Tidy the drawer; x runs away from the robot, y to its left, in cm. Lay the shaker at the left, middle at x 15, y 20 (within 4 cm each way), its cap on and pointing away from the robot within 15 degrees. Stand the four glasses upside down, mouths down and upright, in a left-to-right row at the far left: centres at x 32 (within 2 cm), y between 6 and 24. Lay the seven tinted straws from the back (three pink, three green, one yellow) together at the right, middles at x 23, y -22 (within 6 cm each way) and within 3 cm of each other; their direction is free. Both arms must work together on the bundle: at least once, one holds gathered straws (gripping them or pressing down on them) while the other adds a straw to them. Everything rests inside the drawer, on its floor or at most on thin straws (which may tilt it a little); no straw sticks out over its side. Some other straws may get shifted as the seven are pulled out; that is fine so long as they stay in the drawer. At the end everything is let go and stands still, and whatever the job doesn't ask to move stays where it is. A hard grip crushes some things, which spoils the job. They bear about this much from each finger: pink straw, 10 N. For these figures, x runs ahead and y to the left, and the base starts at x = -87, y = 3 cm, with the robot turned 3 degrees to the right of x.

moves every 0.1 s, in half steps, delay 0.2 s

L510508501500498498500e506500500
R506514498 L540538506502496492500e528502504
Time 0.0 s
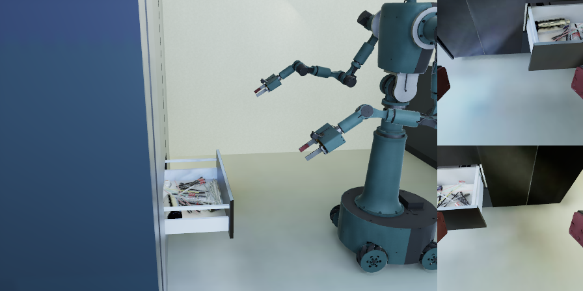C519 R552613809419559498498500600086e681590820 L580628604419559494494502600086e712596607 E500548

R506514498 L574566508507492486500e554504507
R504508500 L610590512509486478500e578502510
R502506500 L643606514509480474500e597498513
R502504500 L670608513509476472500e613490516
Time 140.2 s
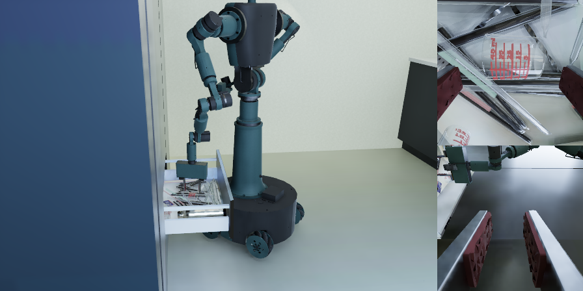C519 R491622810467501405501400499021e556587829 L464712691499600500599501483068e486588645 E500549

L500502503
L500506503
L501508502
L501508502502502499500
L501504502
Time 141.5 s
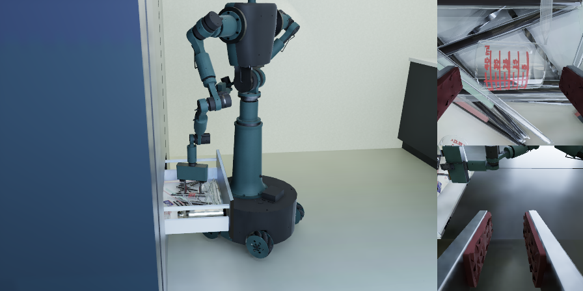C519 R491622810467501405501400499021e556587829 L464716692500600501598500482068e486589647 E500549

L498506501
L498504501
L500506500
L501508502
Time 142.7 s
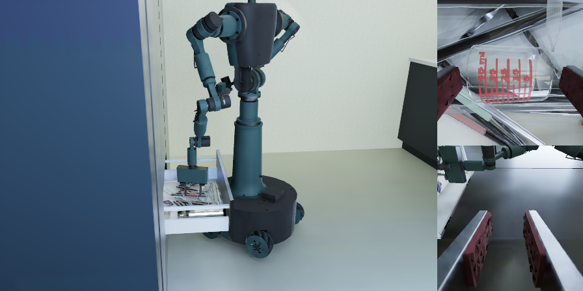C519 R491622810467501405501400499021e556587829 L465719692500600501598500482068e485590650 E500549

hold
hold
hold
L500500500500502500476
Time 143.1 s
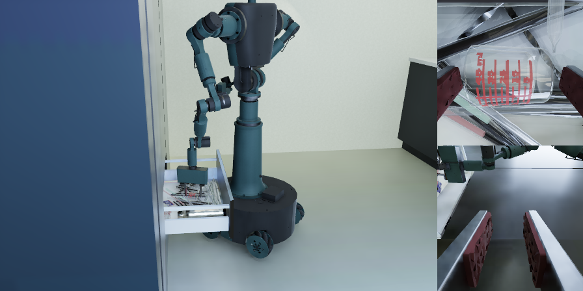C519 R491622810467501405501400499021e556587829 L465720692500600501598500481068e485590650 E500549

L500500500500502500476
L500500500500500500489
L498500501500500500492
L500500500500500500492
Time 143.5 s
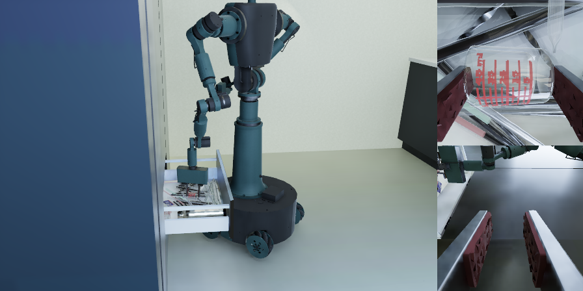C519 R491622810467501405501400499021e556587829 L465720692500600501598500481052e485590650 E500549

L502500499500500500492
hold
hold
hold
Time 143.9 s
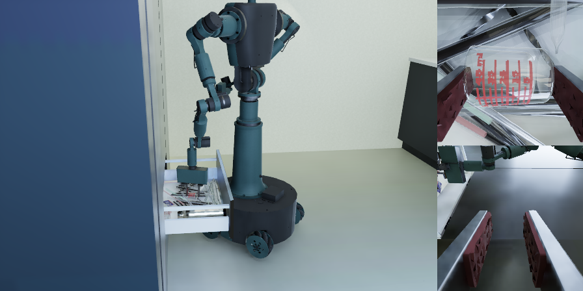C519 R491622810467501405501400499021e556587829 L464720693500600501598500481052e485590650 E500549

hold
L500484500
L498468501
L501446487500488507490
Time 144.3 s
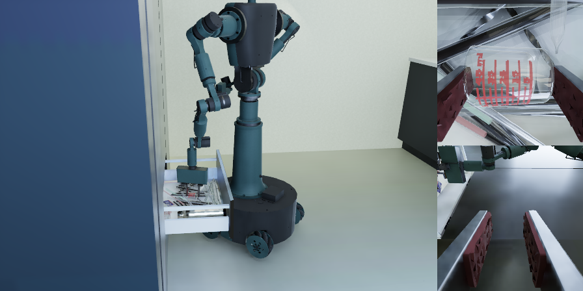C519 R491622810467501405501400499021e556587829 L464718694499600501598501481052e487589648 E500549

L505432465502474513490
L499458432506446515490
L486486404508422519490
L465506395507416507490
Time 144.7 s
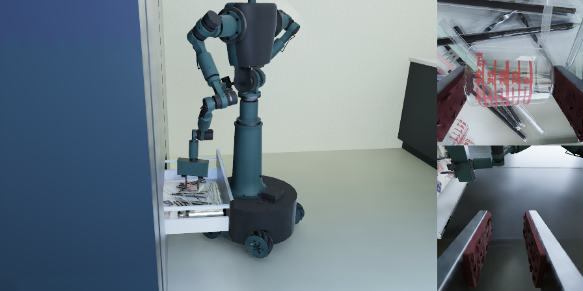C519 R491622810467501406501400499021e556587829 L462707687490599503599510505052e494584641 E500549

L447518395509414491490
L444536427506440488490
L455554453502464489490
L472544481501482494490
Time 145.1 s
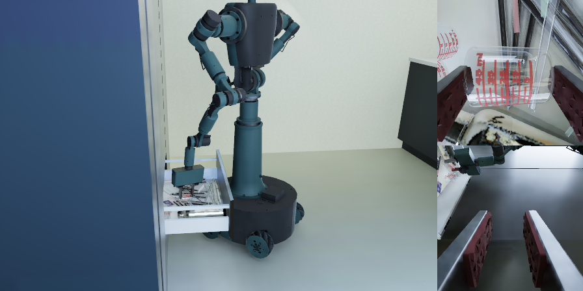C519 R491622810468501405501400499021e556587829 L454711664491600501580507559052e499581639 E500549

L487528499
L495516503
L498508501
L500504500
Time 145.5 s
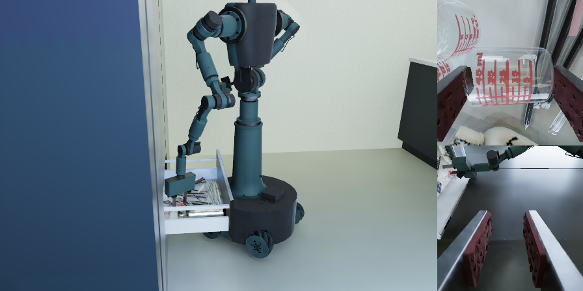C519 R491622810468501405501400499021e556587829 L450718662493600501575504565052e491585641 E500549

hold
hold
hold
hold
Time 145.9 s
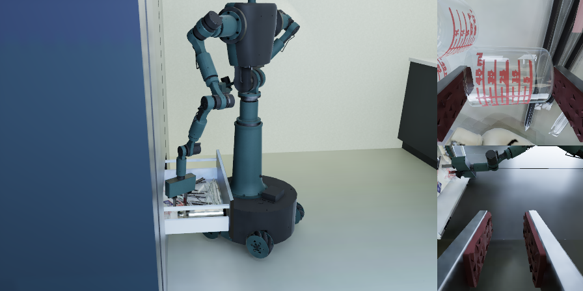C519 R491622810468501405501400499021e556587829 L450719662493600501575504566052e490585642 E500549

L500500500500500500514
L500500500500500500510
hold
hold
hold
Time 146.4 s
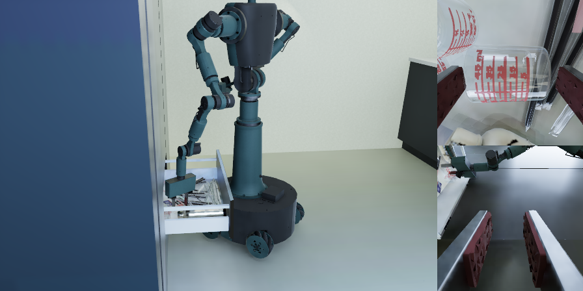C519 R491622810468501405501400499021e556587829 L450719662493600501575504566062e490585642 E500549

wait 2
L500496500
L502490499
L506468501492494496500
L510448500484490494500
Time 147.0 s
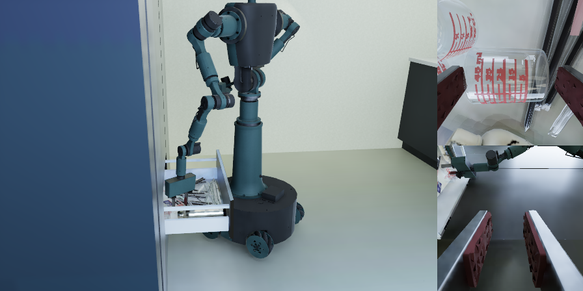C519 R491622810468501405501400499021e556587829 L450718664493600502575504565062e492585642 E500549

L518462505461472490500
L524480510441454485500
L519490523436444499500
L516496526432440511500
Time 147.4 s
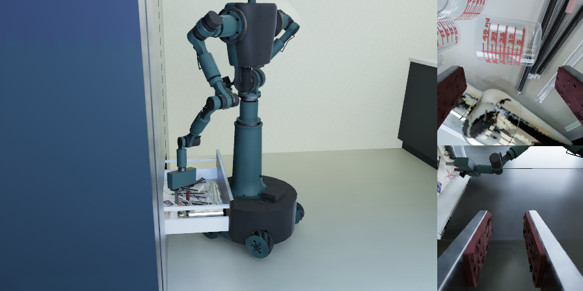C519 R491622810468501405501400499021e556587829 L455710662504596473561519577062e494588653 E500549

L509500523444444527500
L502502528457448543500
L503508518475452554500
L496512515487458565500
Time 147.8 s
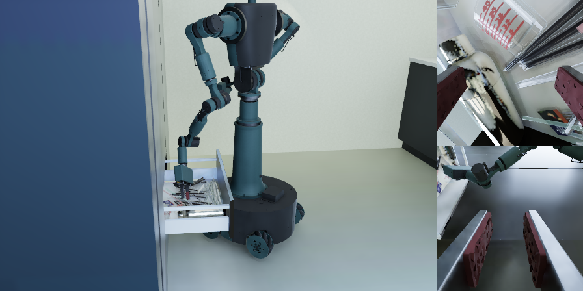C519 R491622810467501405501400499021e556587829 L459710666509577437514561578062e490596680 E500549

L495514506507462571500
L488516504522468575500
L495516496531472571500
L497518492538478564500
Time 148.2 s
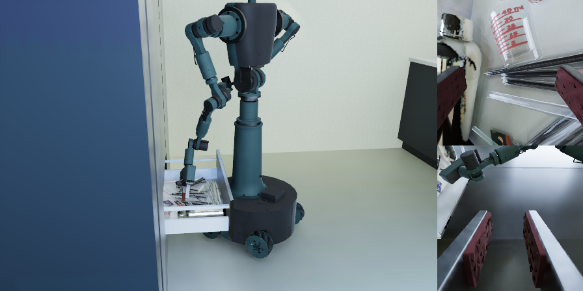C519 R491622810467501406501400499021e556587829 L456713669486578440455549574062e494596683 E500549

L495512493527488542500
L500506493514498520500
L497502500507500510500
hold
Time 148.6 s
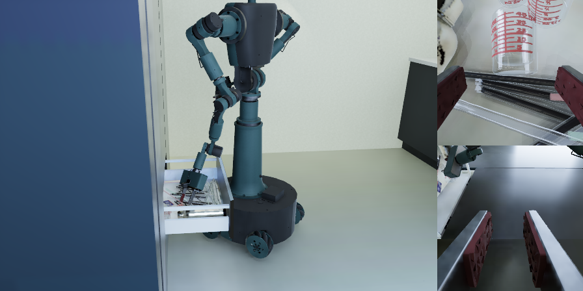C519 R491622810467501405501400499021e556587829 L456716668465581454435514575062e503594674 E500549

hold
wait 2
L498508494
L494514487500498500500
L487520485
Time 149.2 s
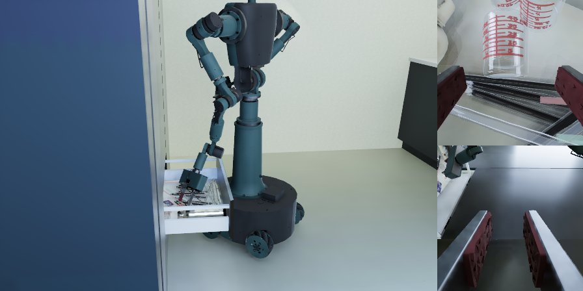C519 R491622810467501405501400499021e556587829 L456717667464581454435513575062e502594673 E500549

L483526480
L484522482500500500500
L489516488
L494506495
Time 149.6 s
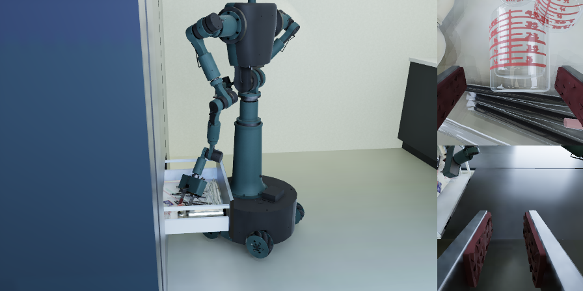C519 R491622810467501405501400499021e556587829 L454722663465581453434514574062e497595674 E500549

L496500501
hold
hold
hold
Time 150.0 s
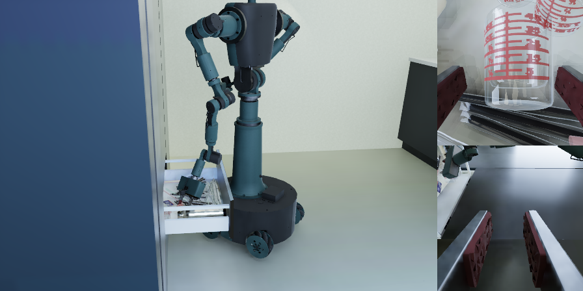C519 R491622810467501405501400499021e556587829 L453723663464581454434513574062e495595675 E500549

L500500500500498500473
L500500500500498500473
L498500501500500500487
L500500500499500498494
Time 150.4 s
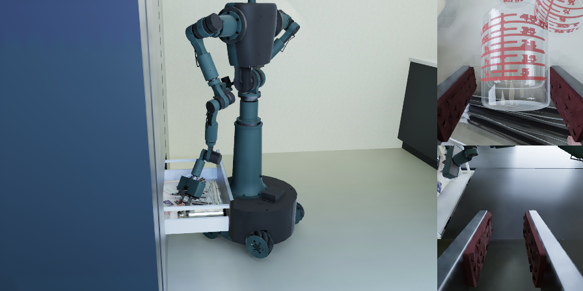C519 R491622810467501405501400499021e556587829 L453723663464581454434513574042e494595675 E500549

L500500500500500500494
L500500500500500500494
L500500500499500498504
hold
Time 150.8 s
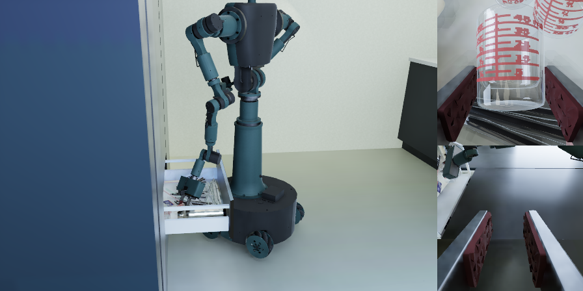C519 R491622810467501405501400499021e556587829 L452723663464581454434514574042e494596675 E500549

hold
hold
L504476502
L506452505
L512446506497506500500
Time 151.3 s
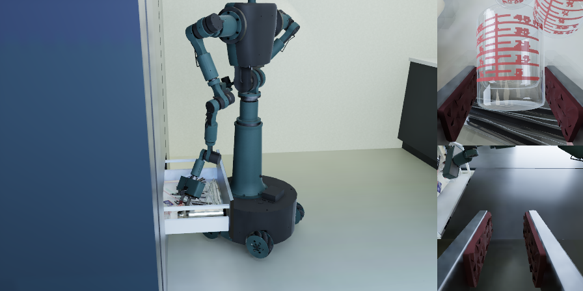C519 R491622810467501405501400499021e556587829 L450720664464581454435513575042e497595674 E500549

L513446505493514497500
L509466506488526496500
L508488504481536494500
L500492507474546491500
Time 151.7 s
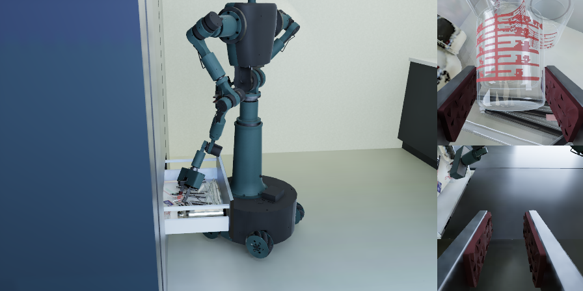C519 R491622810467501405501400499021e556587829 L453710665460579454443518580042e507592669 E500549

L497492510469552490500
L495490511460558485500
L495490513454564481500
L490492514451564476500
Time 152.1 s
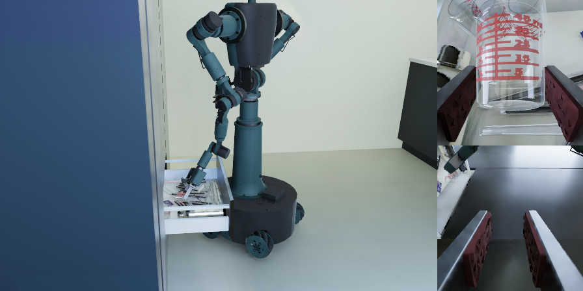C519 R491622810467501405501400499021e556587829 L454709666449572453481545588042e506592669 E500549

L489494515446564472500
L485496513444564469500
L483496514441562466500
L480498514442560463500
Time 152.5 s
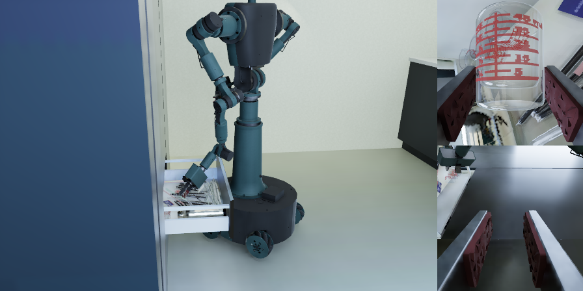C519 R491622810467501405501400499021e556587829 L452707669440565453534574558042e502594672 E500549

L478500513441558458500
L476502512443556454500
L474504511446554452500
L474504509449552453500
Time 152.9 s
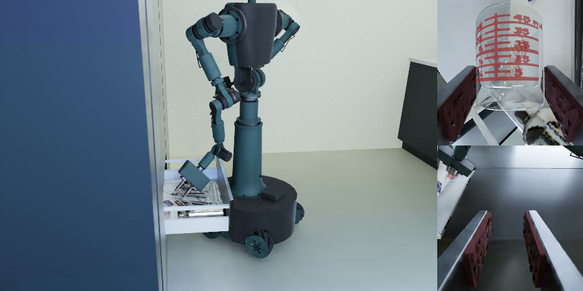C519 R491622810467501405501400499021e556587829 L448707672439564453573568497042e497595674 E500549

L473506507455548454500
L476506505462540456500
L479506505467536460500
L480510502476530466500
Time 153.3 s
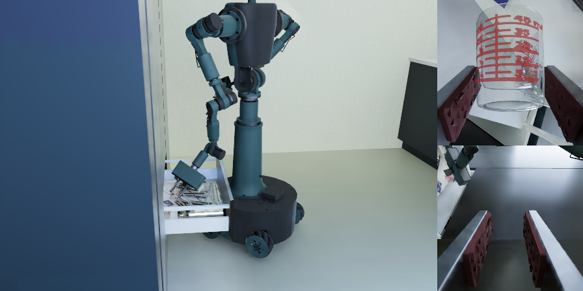C519 R491622810467501405501400499021e556587829 L442708674445568452581529448042e493596673 E500549

L479512498481522474500e468502496
L474526487488514484500e454506511
L465540475493508490500
L472530481498504497500
